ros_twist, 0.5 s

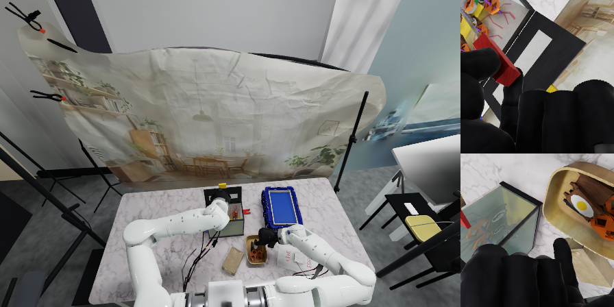R 357 -226 113, 6 3 -100, -41 -91 -5, 56, tips -33 -119 203, -19 -189 200, -30 -137 94, -13 -136 82, 2 -128 80. L 473 9 344, 2 18 -98, 99 -11 0, 15, tips -26 154 183, -18 166 177, -29 139 86, -18 136 76, 1 131 70. Camera -122 -17 1337, 70 -4 -71, -8 -100 -2

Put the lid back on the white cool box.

right_twist: {linear: {x: -0.052, y: -0.216, z: -0.006}, angular: {x: -0.10, y: -0.14, z: 0.05}}
right_gripper: {position: 0.070}
right_thumb: {thumb_x: -0.015, thumb_y: 0.016, thumb_z: 0.001}
right_index: {index_x: -0.015, index_y: -0.017, index_z: 0.004}
right_middle: {middle_x: 0.000, middle_y: 0.000, middle_z: 0.000}
right_ring: {ring_x: 0.000, ring_y: 0.000, ring_z: 0.000}
right_little: {little_x: 0.000, little_y: 0.000, little_z: 0.000}
left_twist: {linear: {x: 0.025, y: -0.181, z: 0.123}, angular: {x: 0.01, y: 0.00, z: -0.49}}
left_gripper: {position: 0.000}
left_thumb: {thumb_x: 0.000, thumb_y: 0.000, thumb_z: 0.000}
left_index: {index_x: 0.000, index_y: 0.000, index_z: 0.000}
left_middle: {middle_x: 0.000, middle_y: 0.000, middle_z: 0.000}
left_ring: {ring_x: 0.000, ring_y: 0.000, ring_z: 0.000}
left_little: {little_x: 0.000, little_y: 0.000, little_z: 0.000}
